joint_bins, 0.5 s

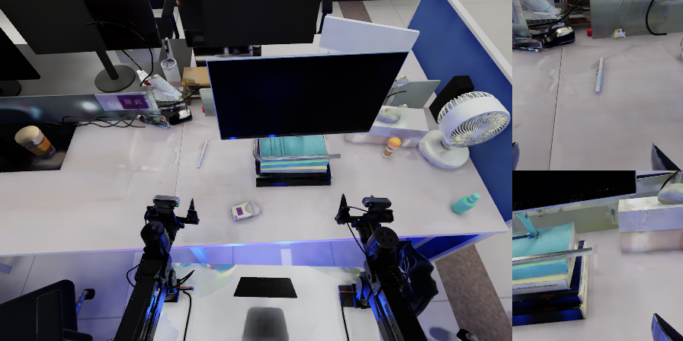R joints 4 17 1 11 2 7, 261 -286 163, 99 6 -12, 5 -99 -13, 88. L joints 0 18 0 7 3 3, 259 291 127, 97 -6 -23, -7 -100 -3, 85. Camera -129 20 957, 52 2 -85, 3 -100 -1

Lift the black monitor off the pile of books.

128 128 128 128 128 128 255 126 248 164 176 131 131 202
